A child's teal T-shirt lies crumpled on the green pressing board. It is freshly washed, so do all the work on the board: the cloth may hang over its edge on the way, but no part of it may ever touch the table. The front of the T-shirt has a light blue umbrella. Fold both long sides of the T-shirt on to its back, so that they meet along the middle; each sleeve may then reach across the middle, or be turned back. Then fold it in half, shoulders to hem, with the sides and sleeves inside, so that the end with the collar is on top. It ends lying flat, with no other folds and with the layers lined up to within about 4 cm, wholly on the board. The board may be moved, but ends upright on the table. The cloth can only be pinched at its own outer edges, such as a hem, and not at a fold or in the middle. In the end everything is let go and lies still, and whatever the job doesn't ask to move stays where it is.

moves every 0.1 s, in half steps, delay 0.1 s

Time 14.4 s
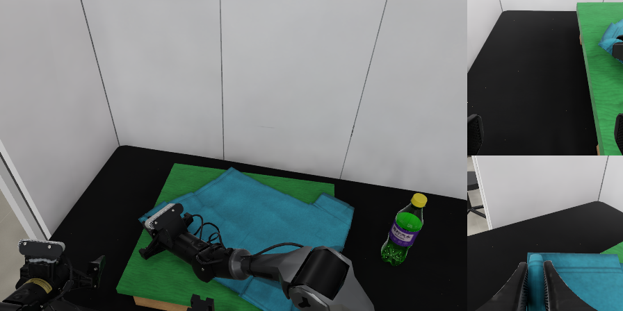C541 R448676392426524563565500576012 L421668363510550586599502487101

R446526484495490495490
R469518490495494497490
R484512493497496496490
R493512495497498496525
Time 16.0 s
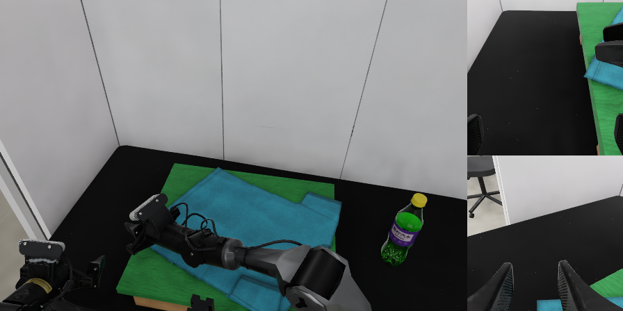C541 R448667392424535555560503580035 L421668363510550586599502487101

R656454537477516476500
R658464528477518476500
R660466524477522476500
R661464523479524478500
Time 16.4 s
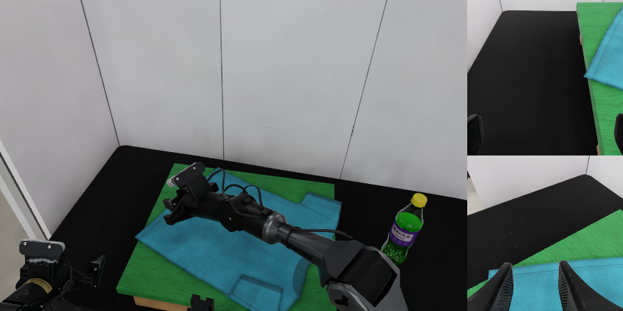C541 R469658398433548556566505575035 L421668363510550586599502487101

R661460520482530479500
R661454520484532483500
R662448515487536484500
R663450511489540486500
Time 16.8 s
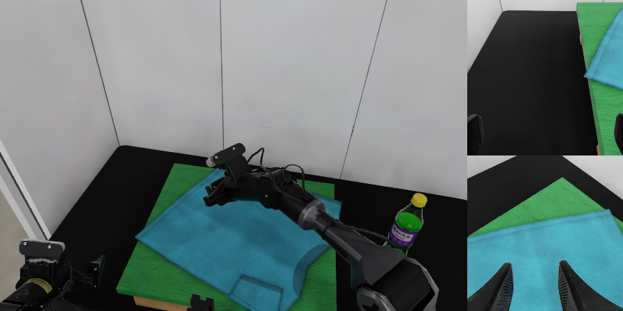C541 R495652401448561560577504564035 L421668363510550586599502487101

R646456504491538487500
R631462501492534489500
R596472500495526493500
R571480498497520494500
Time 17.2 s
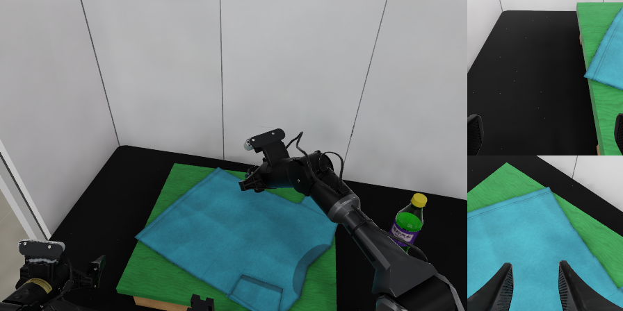C541 R519644402465568565588501547035 L421668363510550586599502487101

R543486500500514498500
R525490501500508498500
R516492501
R513494502
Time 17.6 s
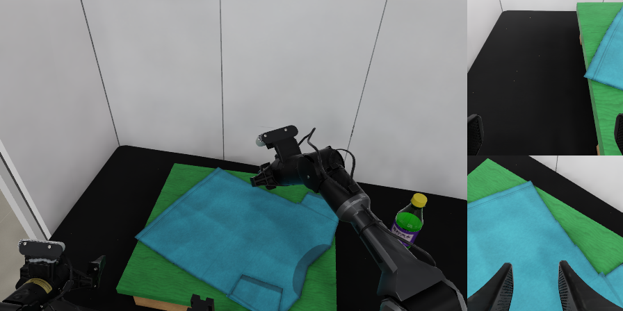C541 R522643402468569565590500543035 L421668363510550586599502487101

R513496502
R513496502
R511496502
R506496501
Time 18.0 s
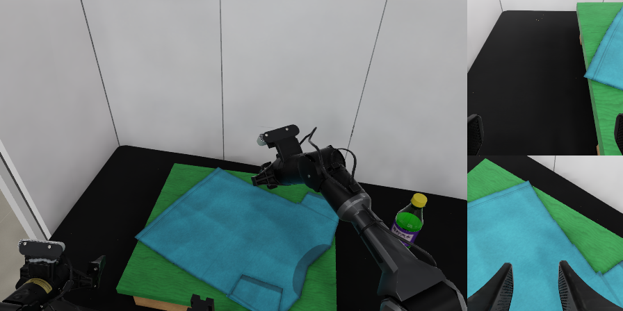C541 R523643402469569566591500542035 L421668363510550586599502487101

hold
hold
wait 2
R505518513497496493500
R507536525491490483500
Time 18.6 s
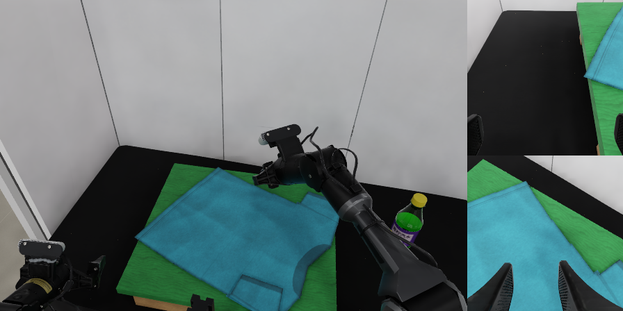C541 R524643402470569566591500542035 L421668363510550586599502487101

R512570542480480471500
R515598554472470463500
R518614560468462463500
R520620559467458466500
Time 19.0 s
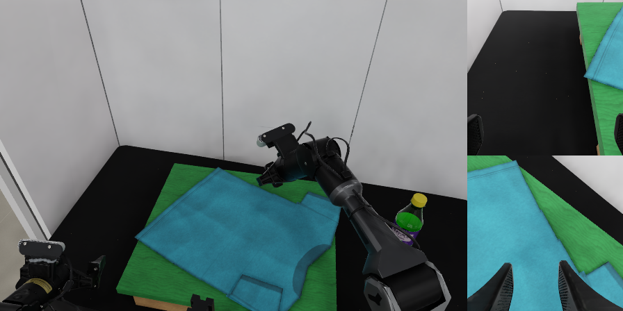C541 R528654411476581554584489553035 L421668363510550586599502487101

R522620559470452469500
R522622559470448473500
R518610550474452483500
R516598540479456488500
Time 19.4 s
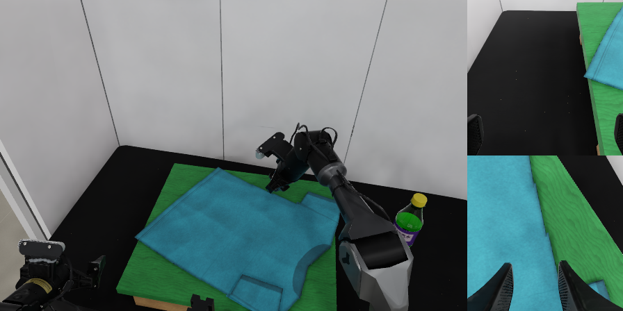C541 R533674422479591534566487574035 L421668363510550586599502487101

R509572527484466493500
R503550518489474498500
R497530507492484500500
R494516501494490501500
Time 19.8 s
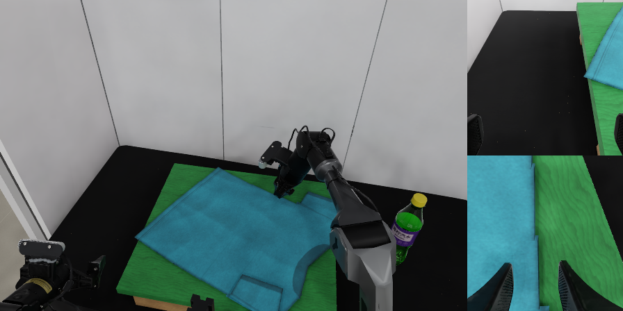C541 R535682425478594526554490583035 L421668363510550586599502487101

R493512497496496503500
R493510495
R493510497
R493510497
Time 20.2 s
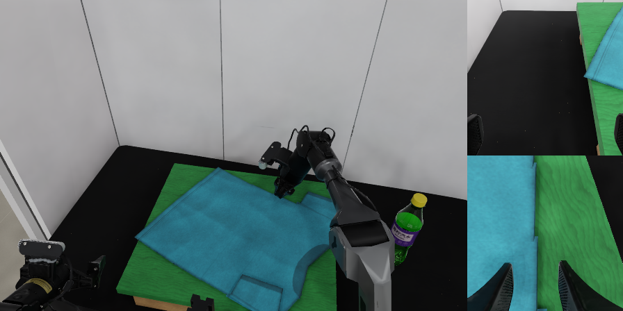C541 R535683426477594525553490584035 L421668363510550586599502487101

R495508497
R498508498
R498508500
R498504500
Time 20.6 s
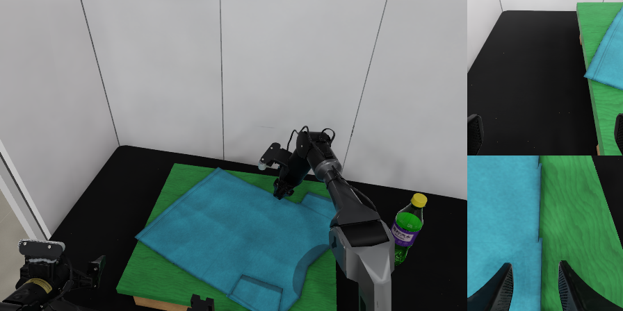C541 R534683425476594524552492585035 L421668363510550586599502487101

hold
hold
hold
hold
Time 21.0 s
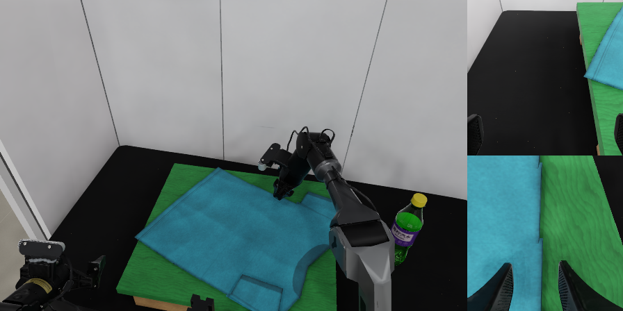C541 R534684425476594524552492585035 L421668363510550586599502487101

R500510502500506500500
R503520506500512500500
R503522504500510500500
R503518504500506498500
R502508502502502498493
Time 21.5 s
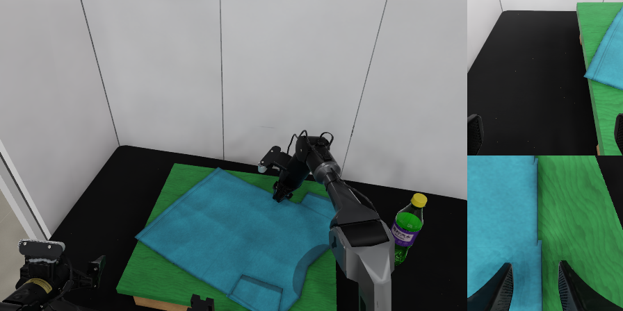C541 R534687426477594524555493583035 L421668363510550586599502487101

R500502500502502498493
R500500500502502498467
R500496500502502498470
R502496500502500498485
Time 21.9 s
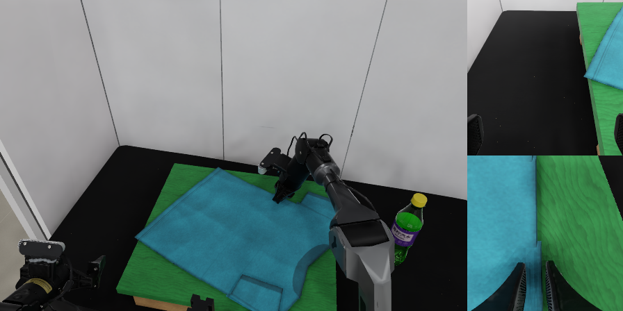C541 R535688426477594524556492582012 L421668363510550586599502487101

R502496500502500498489
R502496500502500500489
R500496500500500500489
R497472496513500491490
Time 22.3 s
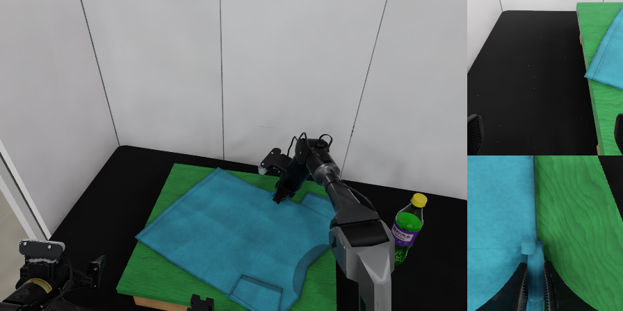C541 R535688426477594525556492582012 L421668363510550586599502487101

R497450494523502483490
R489430484534500477490
R481422477538500476490
R470422461539498478490
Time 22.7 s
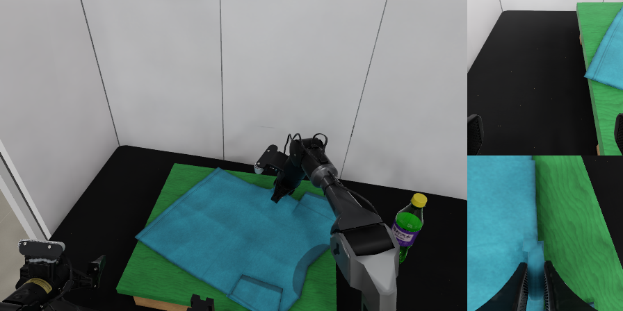C541 R534681424486592536555476580012 L421668363510550586599502487101

R461422448537498479490
R458442439531498482490
R455460435526500485490
R463476444520500490490
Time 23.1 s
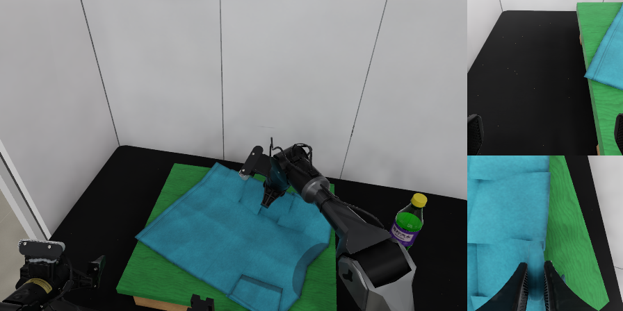C541 R527669415496584554549455575012 L421668363510550586599502487101

R463496444517500491490
R463506446515500491490
R466512452513500491490
R475508466509500496490
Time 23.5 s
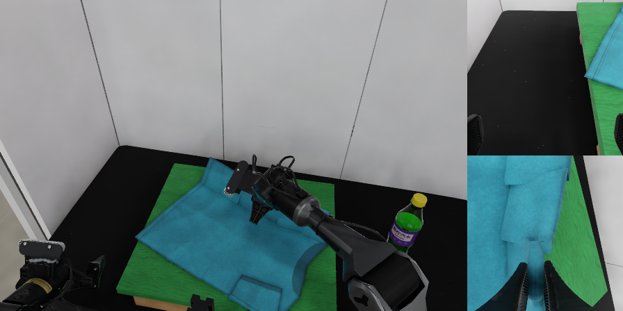C541 R521668405501579561545445570012 L421668363510550586599502487101

R483512475507500497490
R486514480507500497490
R488516482507500495490
R487514484505498495490
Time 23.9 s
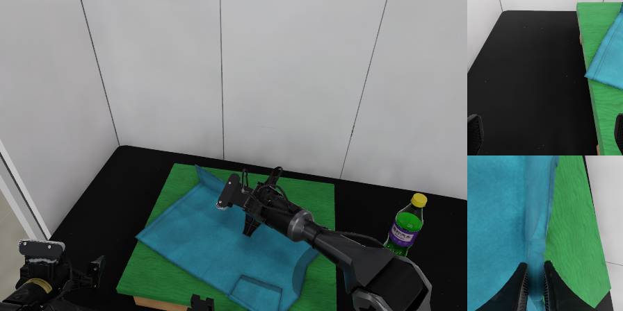C541 R518670400503576564543441568012 L421668363510550586599502487101

R489512488
R492510489504500497490
R492510489506500497490
R492510489506500497490
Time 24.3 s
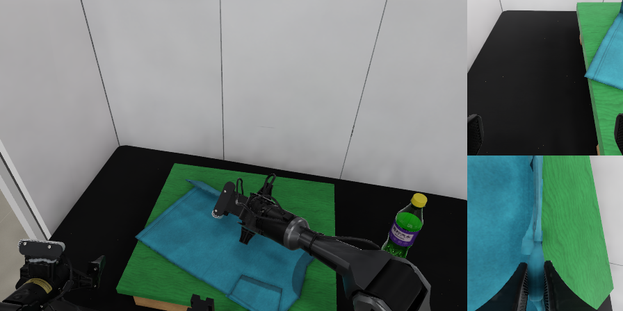C541 R516673397504575566541439567012 L421668363510550586599502487101

R494508491
R497504494
hold
hold
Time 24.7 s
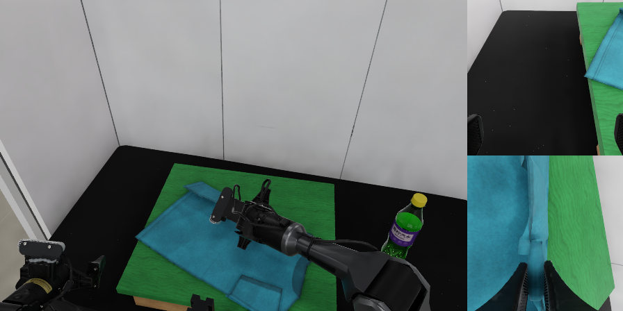C541 R515674396505574567541437566012 L421668363510550586599502487101

hold
hold
hold
hold
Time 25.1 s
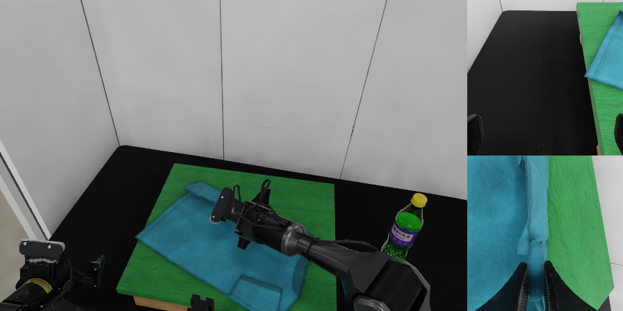C541 R515674396505574567541437566012 L421668363510550586599502487101

R500500500500500500525
R500500500500500500525
R500500500500500500518
hold
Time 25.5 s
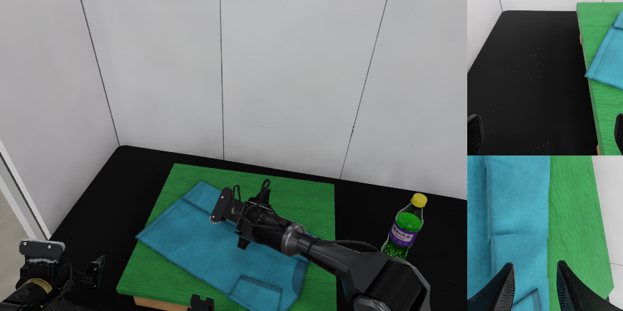C541 R515674396505574568541437566035 L421668363510550586599502487101

hold
hold
hold
R483490477
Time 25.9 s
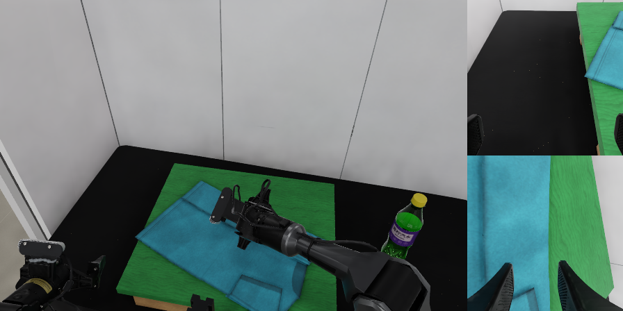C541 R515674396505574568541437566035 L421668363510550586599502487101

R469480455
R480490449491496504500
R501500455481494508500
R515514450467486517500
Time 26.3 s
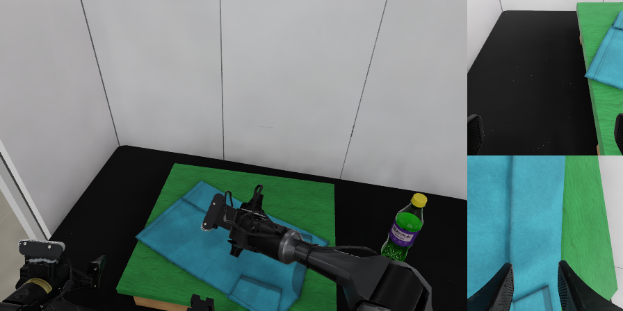C541 R510672389501575566540439568035 L421668363510550586599502487101

R519530439458480525500
R513532432457476533500
R507526429461476538500
R503520432467476541500
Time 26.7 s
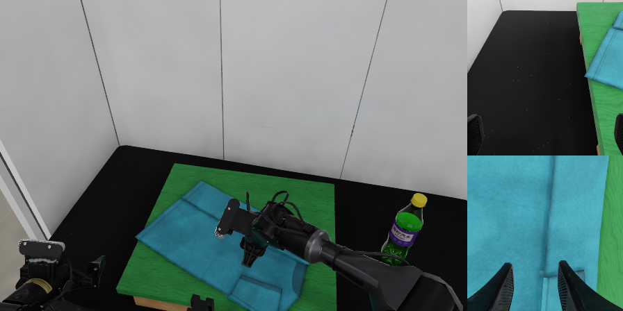C541 R514676379485586548540461583035 L421668363510550586599502487101

R500514435472478544500
R496512440477484547500
R495510442481488549500
R495514452486492543500
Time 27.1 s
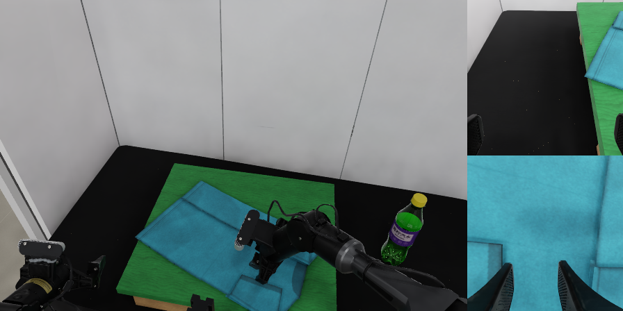C541 R515679368460586530537485592035 L421668363510550586599502487101

R496518460487496537500
R497516474491498526500
R499512484494500520500
R499504494498502513500
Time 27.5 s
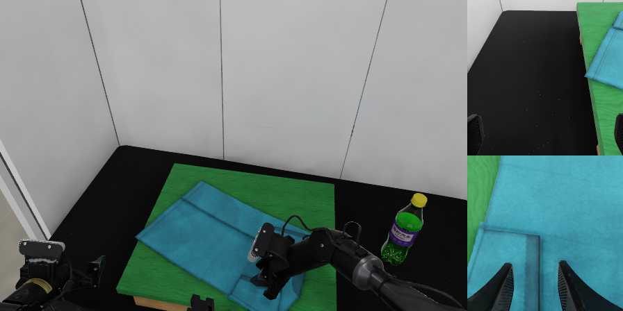C541 R515682361444580522536499593035 L421668363510550586599502487101

R498500500499502506500
R499496504
R499496504
R499496504
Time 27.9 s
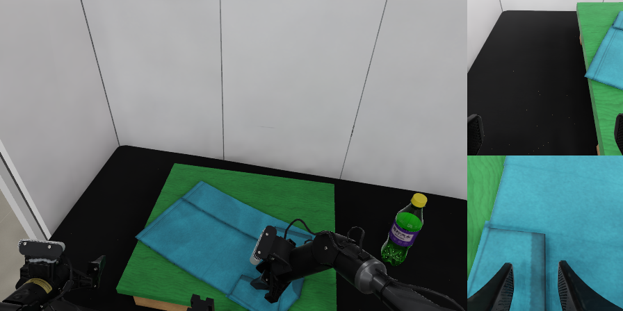C541 R515683360442578522536501593035 L421668363510550586599502487101

R499496504
R499496504
R499496504
hold
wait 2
